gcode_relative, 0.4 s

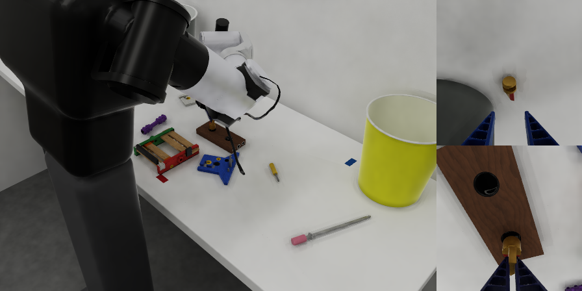R 383 52 61, 5 17 -99, -96 27 0, 8. L 418 464 72, 21 27 -94, -78 62 0, 33. Camera -364 -746 822, 54 56 -62, 72 -70 -1

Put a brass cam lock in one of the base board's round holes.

T1 G91 G1 X0.6 Y0.0 Z-7.3 A0.1 B-0.1 C8.2 S0.0
T2 G91 G1 X0.0 Y0.0 Z0.0 A0.0 B0.0 C0.0 S33.8
